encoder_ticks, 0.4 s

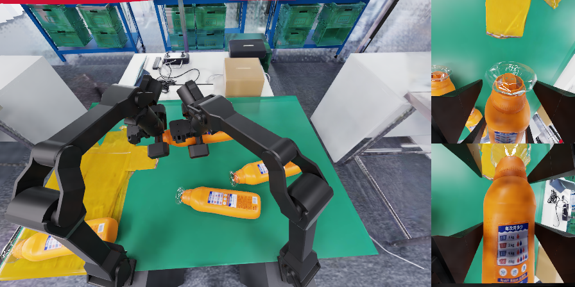R joints 36 113 101 -45 -4 -67, 399 59 166, 40 37 -84, 86 16 48, 79. L joints -13 105 94 -64 3 -113, 389 149 155, 25 -11 -96, 96 17 23, 86. Camera 5 -26 641, 59 -1 -80, -2 -100 0
2462,3333,3196,1535,2008,1281,79,1896,3237,3116,1322,2077,767,86

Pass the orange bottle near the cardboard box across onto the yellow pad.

2462,3333,3196,1535,2008,1281,38,1897,3242,3126,1314,2076,768,46
